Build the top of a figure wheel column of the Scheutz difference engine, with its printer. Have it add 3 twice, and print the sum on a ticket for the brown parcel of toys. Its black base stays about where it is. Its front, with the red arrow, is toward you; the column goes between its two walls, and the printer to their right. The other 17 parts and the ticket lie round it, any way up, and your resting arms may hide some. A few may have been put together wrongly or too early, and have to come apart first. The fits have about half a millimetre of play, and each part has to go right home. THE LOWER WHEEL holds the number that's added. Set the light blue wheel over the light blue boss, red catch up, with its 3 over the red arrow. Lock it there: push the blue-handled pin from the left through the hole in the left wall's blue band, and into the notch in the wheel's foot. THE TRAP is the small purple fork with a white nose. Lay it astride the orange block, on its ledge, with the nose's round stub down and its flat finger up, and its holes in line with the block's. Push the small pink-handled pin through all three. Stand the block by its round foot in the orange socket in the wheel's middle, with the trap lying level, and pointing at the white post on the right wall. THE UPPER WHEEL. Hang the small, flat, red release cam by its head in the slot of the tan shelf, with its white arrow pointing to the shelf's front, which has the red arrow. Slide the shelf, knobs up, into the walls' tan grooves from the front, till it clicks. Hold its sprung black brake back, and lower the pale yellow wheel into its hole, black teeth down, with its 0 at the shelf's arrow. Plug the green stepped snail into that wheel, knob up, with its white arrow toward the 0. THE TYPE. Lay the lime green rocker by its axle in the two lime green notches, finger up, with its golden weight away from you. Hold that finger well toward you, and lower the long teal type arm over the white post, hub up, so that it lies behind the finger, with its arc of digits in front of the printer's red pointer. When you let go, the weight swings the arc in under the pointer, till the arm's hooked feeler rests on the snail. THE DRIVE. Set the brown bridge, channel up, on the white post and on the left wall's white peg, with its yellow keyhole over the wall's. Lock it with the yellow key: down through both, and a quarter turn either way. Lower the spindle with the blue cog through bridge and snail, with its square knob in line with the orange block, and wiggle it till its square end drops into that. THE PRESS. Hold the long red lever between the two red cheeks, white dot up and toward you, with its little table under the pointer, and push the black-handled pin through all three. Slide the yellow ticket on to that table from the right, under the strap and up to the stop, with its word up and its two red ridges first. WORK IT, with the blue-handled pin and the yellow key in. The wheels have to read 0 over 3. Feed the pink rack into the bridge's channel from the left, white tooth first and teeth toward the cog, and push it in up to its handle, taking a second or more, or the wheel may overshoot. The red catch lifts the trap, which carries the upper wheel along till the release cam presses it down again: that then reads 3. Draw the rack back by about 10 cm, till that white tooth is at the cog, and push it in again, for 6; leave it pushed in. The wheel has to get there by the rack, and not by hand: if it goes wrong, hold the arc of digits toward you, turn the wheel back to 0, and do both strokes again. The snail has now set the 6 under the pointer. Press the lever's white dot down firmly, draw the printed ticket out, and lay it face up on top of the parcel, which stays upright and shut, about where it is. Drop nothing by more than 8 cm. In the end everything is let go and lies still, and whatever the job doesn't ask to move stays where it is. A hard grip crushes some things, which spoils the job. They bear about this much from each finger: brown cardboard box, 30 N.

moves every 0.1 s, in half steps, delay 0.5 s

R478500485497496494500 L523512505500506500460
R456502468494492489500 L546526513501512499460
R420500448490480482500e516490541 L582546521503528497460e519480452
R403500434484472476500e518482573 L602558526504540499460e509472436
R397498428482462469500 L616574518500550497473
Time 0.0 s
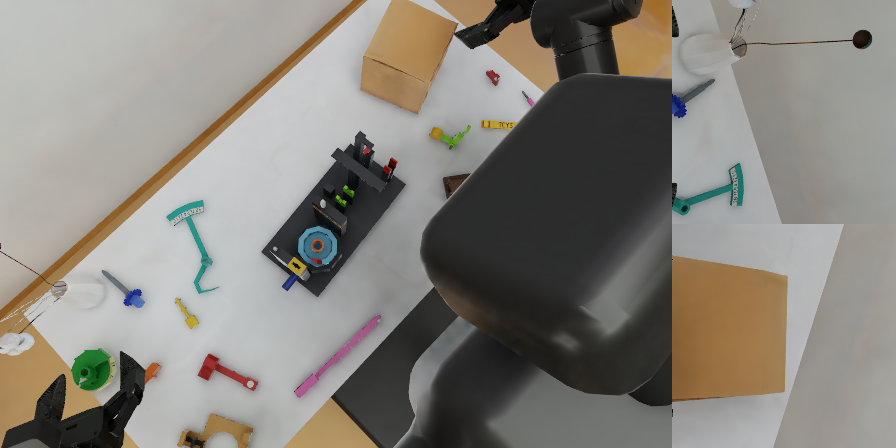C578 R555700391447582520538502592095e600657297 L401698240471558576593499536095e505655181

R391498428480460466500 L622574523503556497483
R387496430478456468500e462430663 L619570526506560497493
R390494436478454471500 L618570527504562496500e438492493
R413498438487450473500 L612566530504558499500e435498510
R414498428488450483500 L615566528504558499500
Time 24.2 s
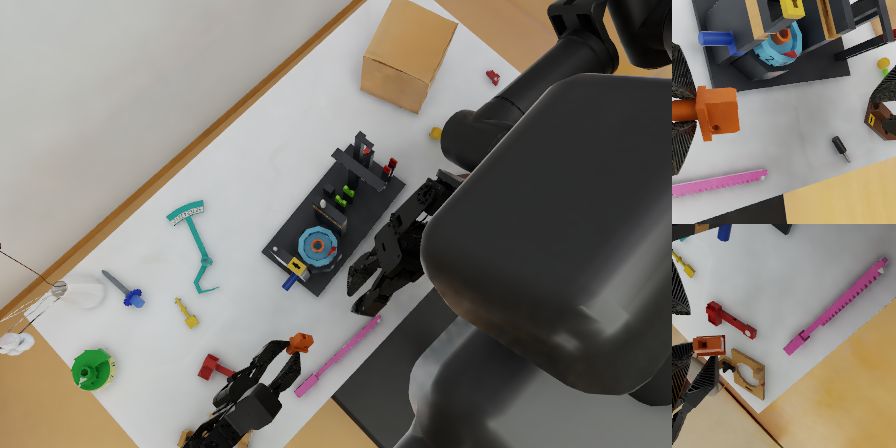C578 R503704254449569449518450415032e598633343 L484721241548569553563515424016e497633150

L504502499
L504502499
hold
R493508496497498497500
R486514492496496496500
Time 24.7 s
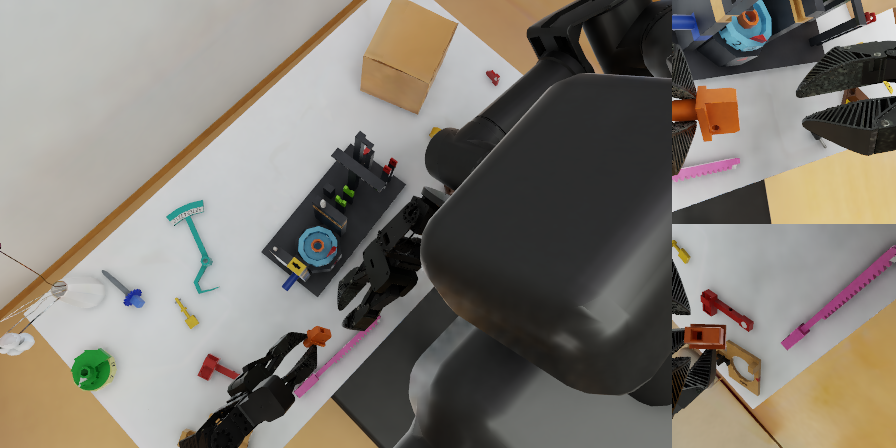C578 R501707251448569449519451415032e593637339 L489719243552568553561514422016e497633150

R480514492497496497500
R480510492497496497500
R483508492
R483508495500498500500
R487508493499496499500
R489506495
R489506497
R490506496500498500500
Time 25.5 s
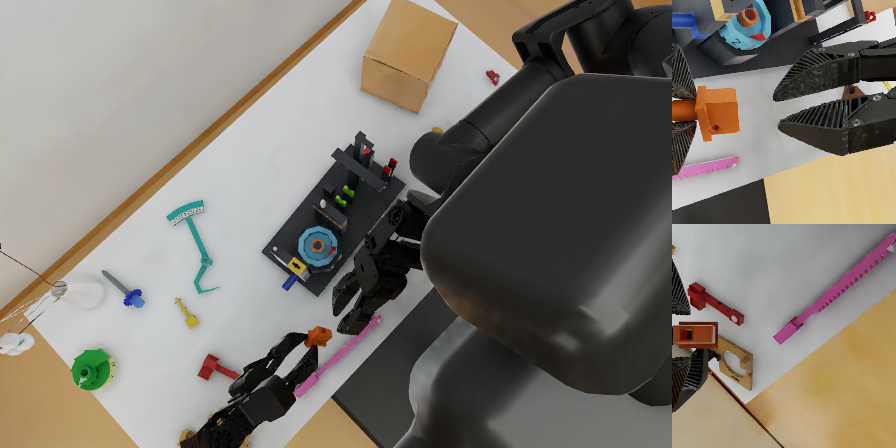C578 R498711248453569445520447417032e588639338 L489719242552568553561514422016e497633150

R493506496
R493504496499498499500
R494504497
R493504499
R494504497
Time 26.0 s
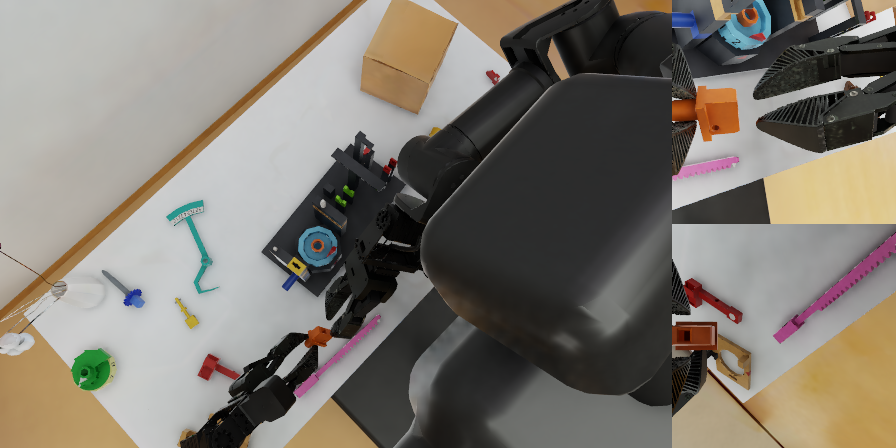C578 R495713247454569443520446418032e585640337 L489719242552568553561513422016e497633150

R496504496
R496504496
R497506494
R497506494
R496506493
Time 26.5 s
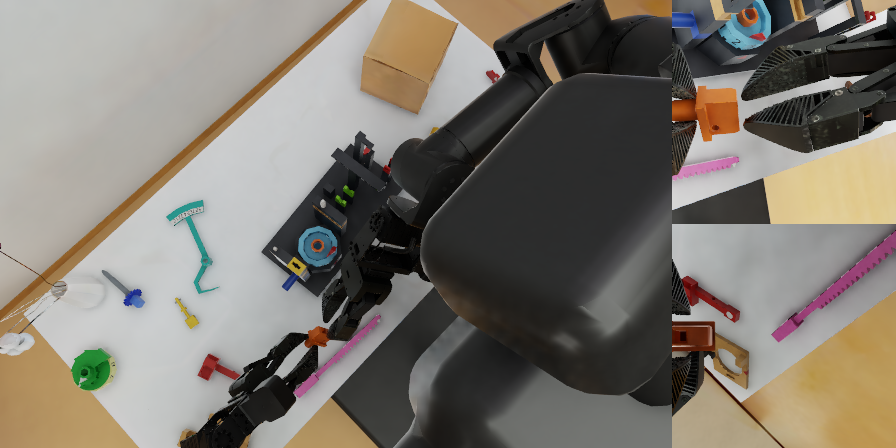C578 R494714246455569443520445419032e583641336 L489719242552568553561513422016e497633150

R496506493
R497504494
R500502497499498501475
R499500499499498501475
R500502500500500500482
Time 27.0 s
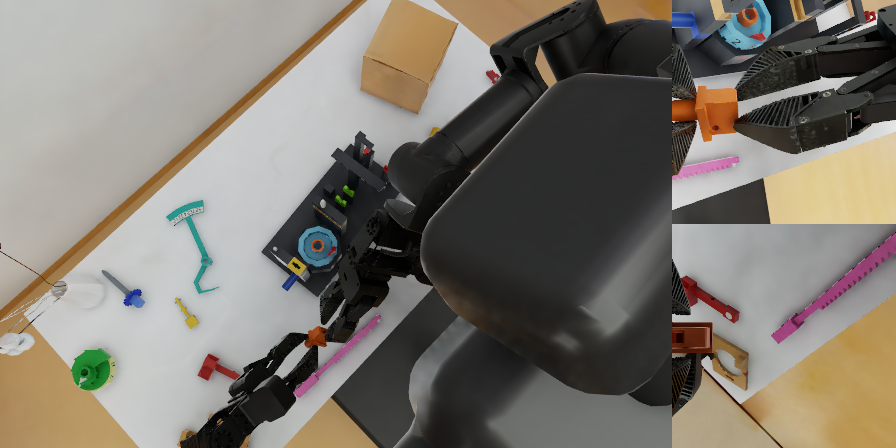C578 R493715245455569443520446419032e582642335 L489719242552568553561513422016e497633150

R500500500500500500492
R500500500500500500492
R500500500500500500492
hold
hold
